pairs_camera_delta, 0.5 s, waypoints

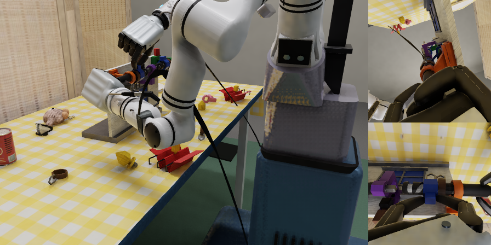R -134 -157 907, -26 86 44, -36 34 -87, 16, tips -7 80 131, -5 121 138, -14 89 85, -32 88 81, -51 93 79. L -166 -109 837, 35 -32 88, -89 -41 20, 22, tips 13 73 133, 16 119 139, 20 86 84, 37 87 77, 55 94 72. Camera 391, 0 -93 -35

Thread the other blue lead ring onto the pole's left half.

R: position x=-2 y=-1 z=+3 rotation rx=+0.5 ry=+0.4 rz=+0.2 grip=+2 thumb thumb_x=+0 thumb_y=-1 thumb_z=+0 index index_x=+0 index_y=+0 index_z=+0 middle middle_x=+0 middle_y=+0 middle_z=+0 little little_x=+0 little_y=+0 little_z=+0 | L: position x=+6 y=-1 z=+2 rotation rx=+0.2 ry=+0.9 rz=+0.2 grip=-22 thumb thumb_x=+0 thumb_y=+0 thumb_z=+0 index index_x=+0 index_y=+0 index_z=+0 little little_x=+0 little_y=+0 little_z=+0
